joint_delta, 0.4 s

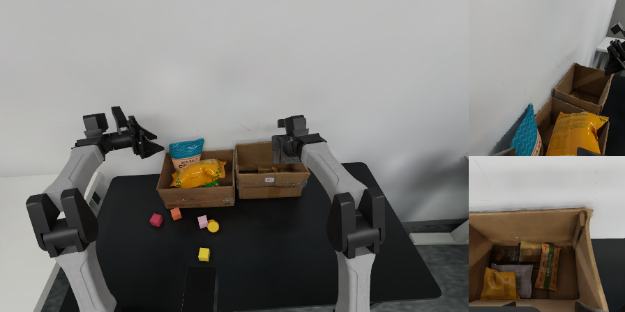R joints 11 121 111 -38 5 6, 530 -203 229, 67 5 -74, 6 -100 -1, 70. L joints 12 121 110 -22 66 28, 542 270 321, 54 -81 -22, -83 -56 3, 73. Camera -76 -43 887, 70 4 -72, 2 -100 -4

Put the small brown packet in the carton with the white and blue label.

R505464475493512504500 L500500500500500500501
